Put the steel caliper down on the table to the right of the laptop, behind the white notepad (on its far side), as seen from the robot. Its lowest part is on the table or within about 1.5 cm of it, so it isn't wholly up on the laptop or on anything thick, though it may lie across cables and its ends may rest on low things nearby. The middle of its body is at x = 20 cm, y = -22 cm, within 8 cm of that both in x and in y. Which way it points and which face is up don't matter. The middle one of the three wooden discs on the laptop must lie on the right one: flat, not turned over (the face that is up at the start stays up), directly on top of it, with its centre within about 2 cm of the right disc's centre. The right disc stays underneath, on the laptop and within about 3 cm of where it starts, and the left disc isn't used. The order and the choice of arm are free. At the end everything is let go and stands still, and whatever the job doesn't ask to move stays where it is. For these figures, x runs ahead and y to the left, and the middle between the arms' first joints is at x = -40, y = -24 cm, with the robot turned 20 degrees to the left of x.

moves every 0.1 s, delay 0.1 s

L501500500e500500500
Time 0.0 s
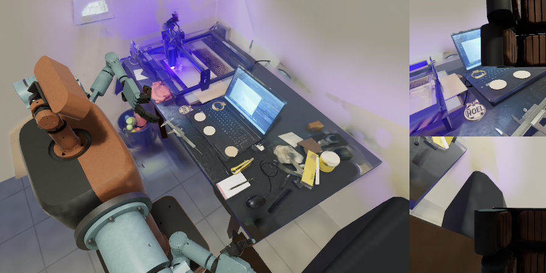C553 R540704280564560549439501579145e474702237 L429706460573538557561501421147e359691444

R500502501 L506498501499498498500e501501499
R500502501 L509498501499496498500e500502497
L512499500499495498500e499503496
L515499500498495497500e499503495
L518498500498493497500e499504494
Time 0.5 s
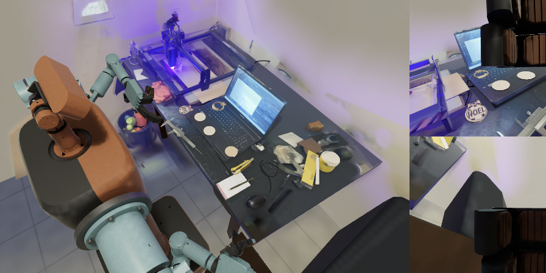C553 R540704280564560549439501579145e474702237 L434707460570538560565499424147e358692442

L520498500497492496500e498505492
L521497498496492495500e498505491
L522496498495490496500e497505491
L524496497494489495500e496506489
L524495497493489495500e496506489
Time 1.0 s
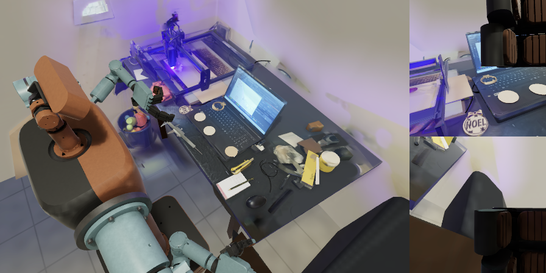C553 R540704280564560549439501579145e474702237 L445707459561538569577490437146e356694438

L524493497492488495500e496506489
L524492495491488494500e496506487
L522492496489487494500e495506487
L520491496487486495500e494505486
L518491496486486495500e495505486
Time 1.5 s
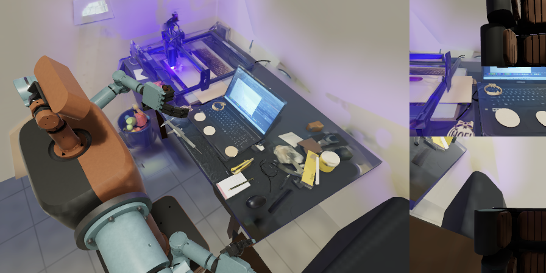C553 R540704280564560549439501579145e474702237 L457704456547547575588473461146e353697431

L516492496485487494500e495505486
L514492495484486495500e494504485
L512493495482486496500e494504485
L509495497482486496500e494503486
L506496496481487496500e494503485
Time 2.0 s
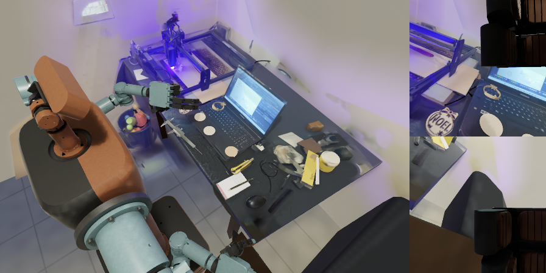C553 R540704280564560549439501579145e474702237 L464701453533566568591460495146e349699423

L504498496480487497500e494503486
L502501497479487498500e494502486
L500503496479488498500e494502486
L499505496480488499500e494501487
L497506495480488500500e495501488
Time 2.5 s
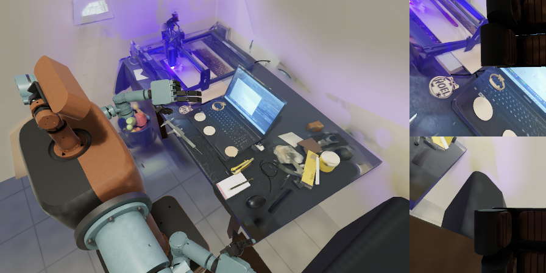C553 R540704280564560549439501579145e474702237 L465702450521587545587462532146e345700416

L496508495480489500500e495501488
L495509495482490500500e496501489
L495509494483491501500e496500490
L495510493483492501500e496500491
L494510495486492501500e497500491
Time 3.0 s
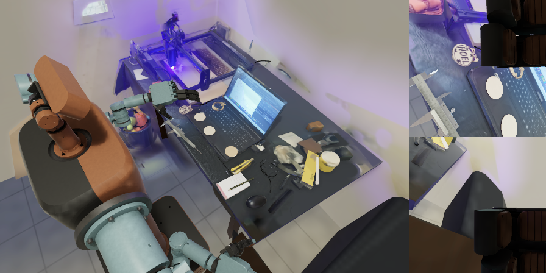C553 R540704280564560549439501579145e474702237 L462707446513598514579481559146e342700410

L494509494487493501500e497500492
L495507495489495501500e498500495
L496506497492496501500e498500497
L498505498493497501500e500500497
L499503500496498500500e500500498
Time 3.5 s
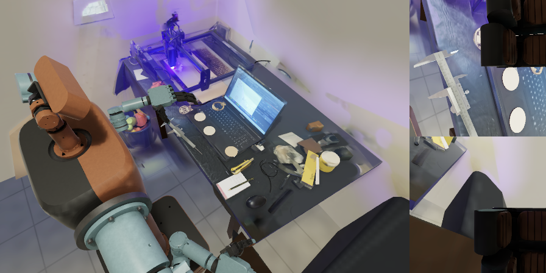C553 R540704280564560549439501579145e474702237 L459711443510599501575492566146e340700408

Le501500498
L500501503
L500500503
L500499502
L500500502
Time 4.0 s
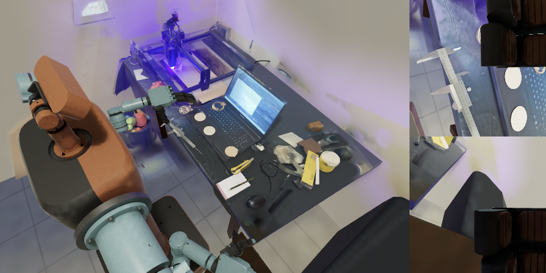C553 R540704280564560549439501579145e474702237 L459711443511599499574492567146e340700407

hold
hold
hold
hold
L502508498500500500460
L503516496500499500460
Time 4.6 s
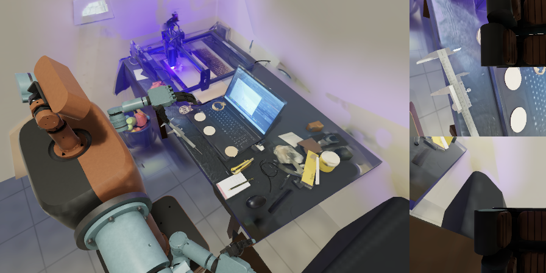C553 R540704280564560549439501579145e474702237 L460712443511599499574492567111e342701404

L505526492499499500460
L506534490499500500462
L505528492499500500493
L503519494
L502509497
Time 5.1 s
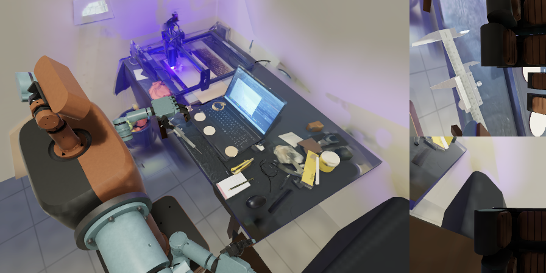C553 R540704280564560549439501579145e474702237 L462725439511599499574492567061e348702390

L500503500
hold
hold
hold
L499507500500500500489
L499514499500500500489
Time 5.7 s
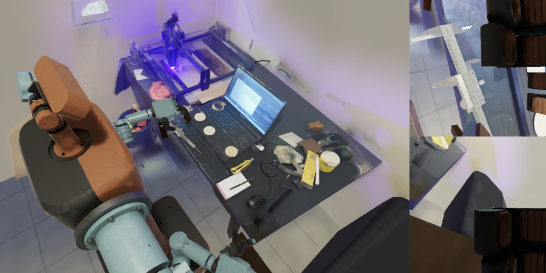C553 R540704280564560549439501579145e474702237 L462727439511599499574492567058e350702388

L497524499
L496531499
L498528500
L500521500
L500515501
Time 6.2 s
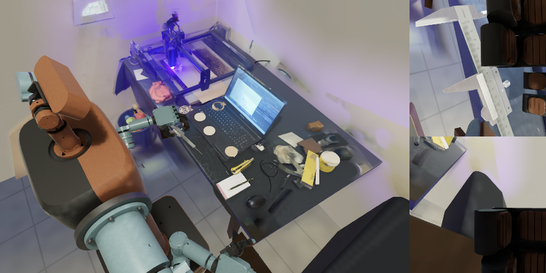C553 R540704280564560549439501579145e474702237 L461741438511599499574493567051e355702384

L500511500
L502507502
L504505504
L502503502
hold
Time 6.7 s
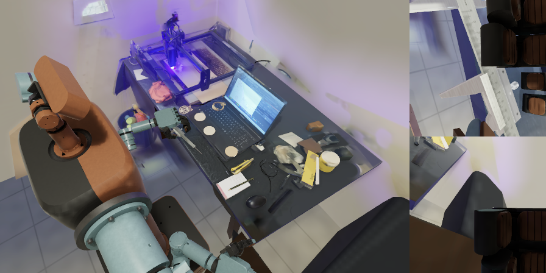C553 R540704280564560549439501579145e474702237 L462744439512599499574492567049e358703384

hold
hold
L501500501500500500470
L502500502500500500470
L502500502500500500490
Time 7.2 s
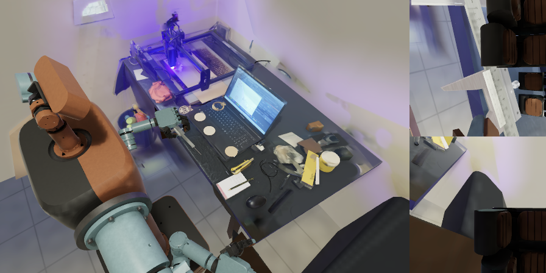C553 R540704280564560549439501579145e474702237 L462744440512599499574492567038e358703385

L501501501500500500491
L500501500500500501491
hold
hold
hold
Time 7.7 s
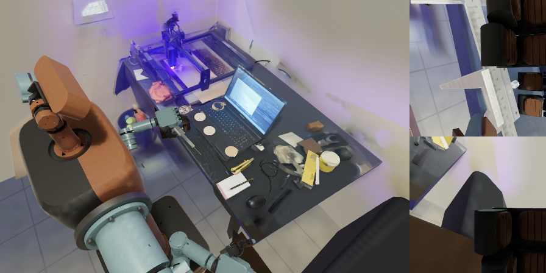C553 R540704280564560549439501579145e474702237 L463744440512599498574493567038e358703385

hold
R500500505498497500460 L501494501
R500500509496494500460 L503488502500502500490
R500500516493488501460 L508481496500504500490
R501500522490484501465e497497482 L513476491500504500490
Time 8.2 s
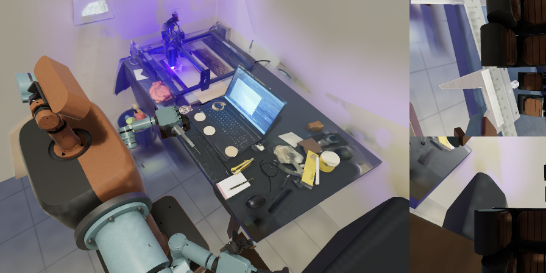C553 R540705284558564551431505572073e476701234 L464740440510599497575494565038e358703385

R501500528487480501494e502496477 L521485474500503499490
R501501532485477502500 L526497460501503499490
R501500535485474501500 L528499454
R501500535484474501500 L528499454499502500490
R501500536483474501500 L528499453
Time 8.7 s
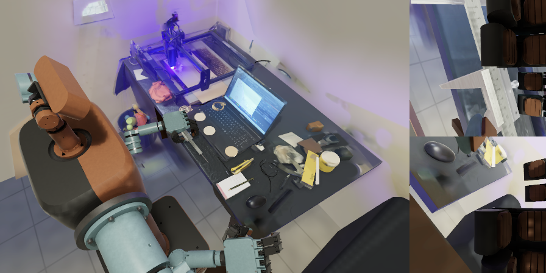C553 R540706302532581550407518531062e484698222 L477736421510599498579493561038e365700377

R502499536484474501500 L528499454499502499490
R502499535484473501500 L528499453498503499490
R502499536484473501500 L528499454
R502499535485475501500 L526501457499502500490
R502497534485476501500 L524504458
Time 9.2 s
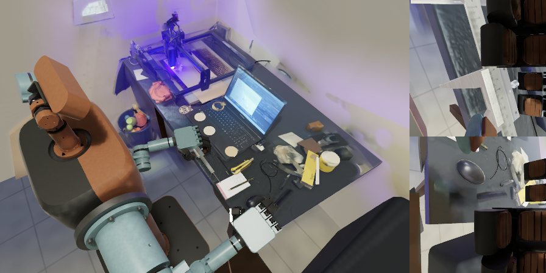C553 R541706323507594532404516476063e503690213 L491737396510599498581493558038e377692363

R503497528488480501500 L516509470
R503497523491484501500 L508513481e508499502
R503498516493489500500 L503512490e501504508
R502498511496493500500 L502508493
R501499505498497500500 L501504498
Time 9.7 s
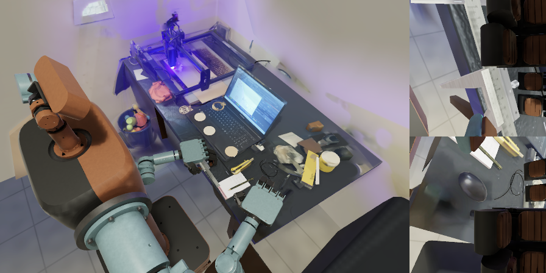C553 R541706334499599516415508449063e515685215 L496742386510599497582493557038e383689361

hold
hold
hold
L500500500500501500523
L500500500500501500523
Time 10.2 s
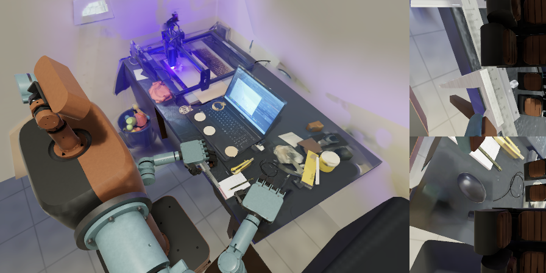C553 R542706335499599515415508448063e517684215 L496743386510599497582493557039e383689361

L500500500500500500514
hold
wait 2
L500492500
L500484500
R493503508 L500472505
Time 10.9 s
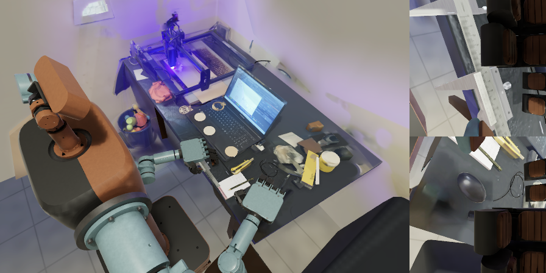C553 R542706335499599515415508448063e516686218 L496739387511599497582493557051e381690363

R486505515 L500464511
R474509527500499500500 L500473529500501501500
R465513538499499500500 L500484546500502501500e489529548
R459514544499499500500 L501487553501502501500
R459513545 L502489552501502502500
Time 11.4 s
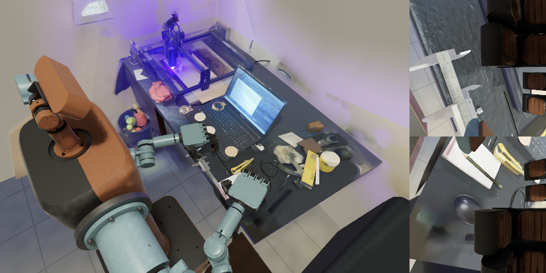C553 R525712352500599514415507447063e509693235 L496727406508599493583497555051e376697380

R458514545499498500500 L501491555502502502500
R458513544 L501491554501502502500
R458514545500499499500 L501491550
R459514545 L501491545501501501500
R462516543499499499500 L501494532
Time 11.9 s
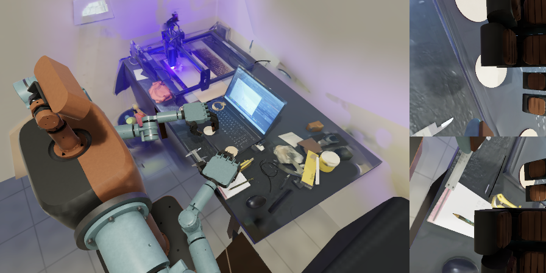C553 R506720374501599512416507446063e498698257 L497722429505600492585499553051e375702408

R467520540 L500497522
R477515530 L500499510
R486512518 L500500503e499498508
R493505509 Le499499505
R498500503 Le499499505
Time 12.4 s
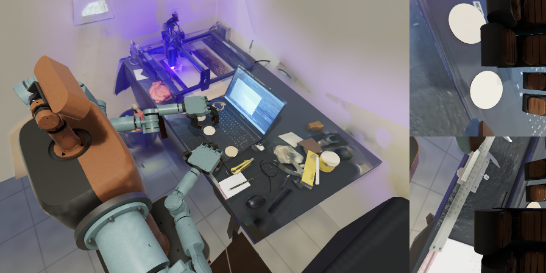C553 R494727387501599511417507445063e489695273 L497722434505600492585500553051e375700417

Le499499505
Le499499505
hold
hold
R499507500500500500491
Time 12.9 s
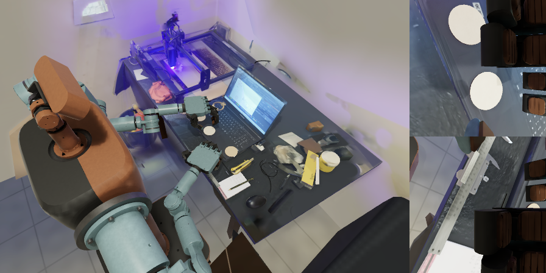C553 R495728388501599511417507445062e488695274 L497722435505600493585500553051e375700417

R499514500501500499491
R499523500502500497500
R498530500502500496500
R499527500500500496500
R500521500
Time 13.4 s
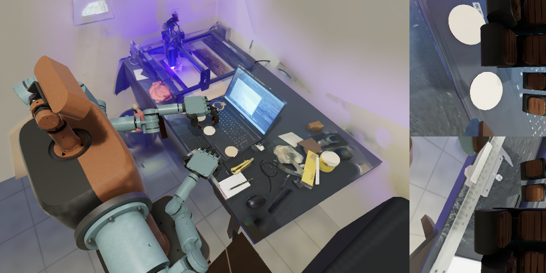C553 R494739388505599514417512446054e485694277 L497722435505600493585500553051e375700417

R501515500
R500511500
R501508501
R502506502
R502504501
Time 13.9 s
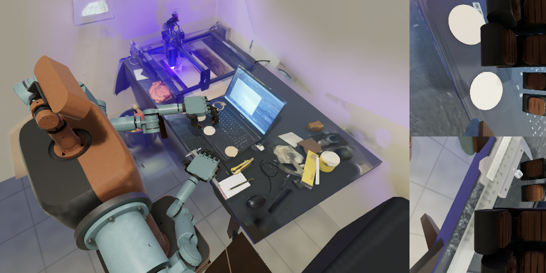C553 R495744389506599515417513446054e481692280 L497722435505600493585500553051e375700417

hold
hold
hold
R500500501500500500469
R502500502500500500469
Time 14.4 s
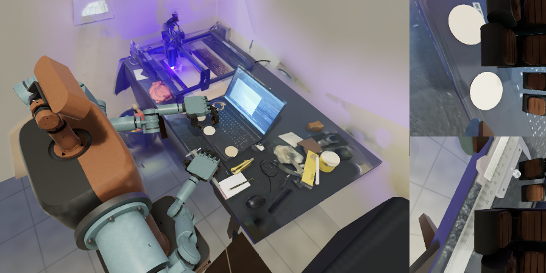C553 R495744389506599515417513446034e480692281 L497722435505600493585500553051e375700417

R501501501500500500493
hold
hold
hold
R502494500
R504488500
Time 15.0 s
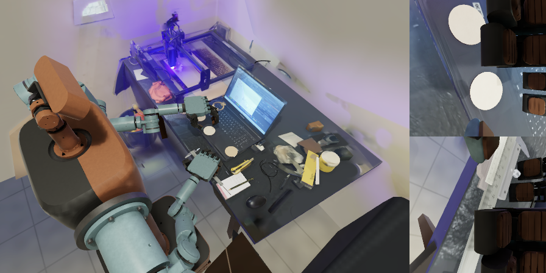C553 R495744389507599514417513445031e482692280 L497722435505600493585500553051e375700417

R511480499
R515472499
R527470496
R535468494
R545480489500503501500
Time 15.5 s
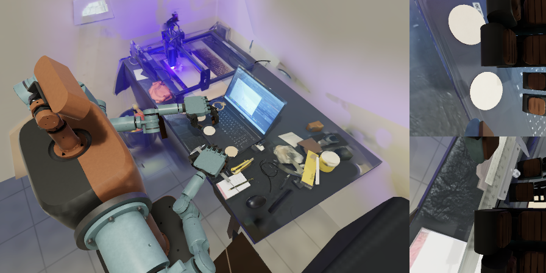C553 R509729387506599514417513446031e495694272 L497722435505600493585500553051e375700417

R549489487500506501500
R549497486500506500500
R551500486500506500500
R551501485499507500500
R552500485500507500500
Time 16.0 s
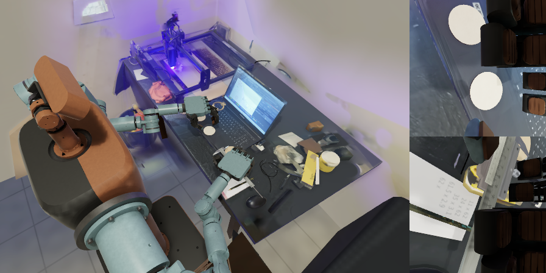C553 R533728380507599513411512455031e506693266 L497722435505600493585500553051e375700417

R551500486500506500500
R550501485499506500500
R551503485500506500500
R551506486500506500500
R541519489499505499500
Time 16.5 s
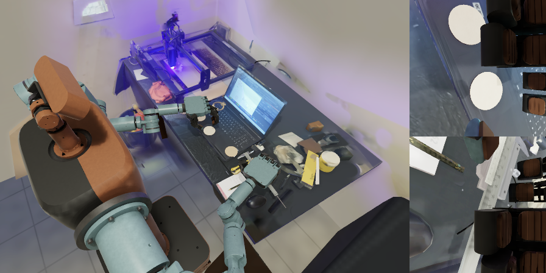C553 R562731372506599513406510466031e514689266 L497722435505600493585500553051e375700417

R529531492499503499500
R518529495
R509522498
R504515500
R503510499
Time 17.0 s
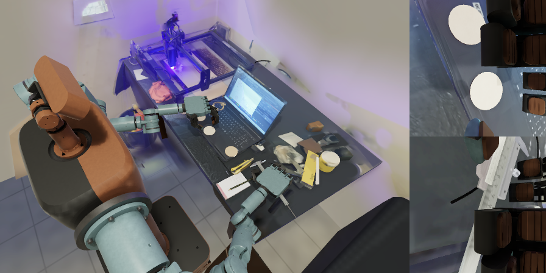C553 R569743370507599512406510468031e513687271 L497722435505600493585500553051e375700417

R501504499
hold
hold
hold
hold
R500500500500500500529 L500500500500501501519
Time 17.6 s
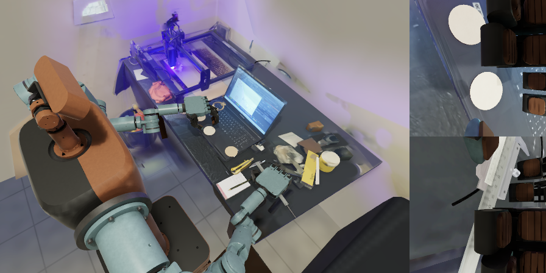C553 R569744370508599512406511468031e512687272 L497722435505600493585500553051e375700417

R500501500500500500529 L500501500500501501519
R500493500500500500513 L500502500500500500509
R500484500500500500505 L500503500
R500473497 L500504500
R499465493 L500504500
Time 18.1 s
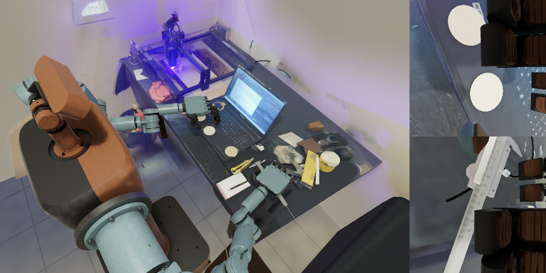C553 R569737370509599510406512468052e515687265 L497723435505600493585500553069e375700417

R496463480501498502500 L500505499
R494466468501496502500 L500505499
R493468462501496502500 L500504500
R493471460500496502500 L500504500
R493475465500496502500 L500503500
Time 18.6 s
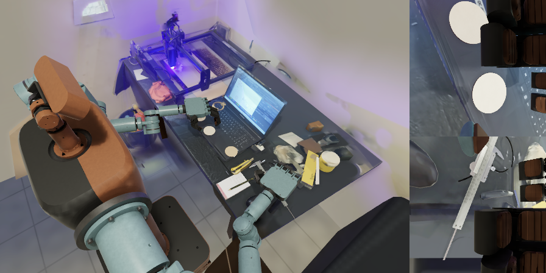C553 R566717352505599511408509461052e522687242 L497725435505600493585500553069e376700415

R494478468500497502500 L500503500
R496484477 L500502500
R498489485500499500500 L500502499
R498496493
R500500498
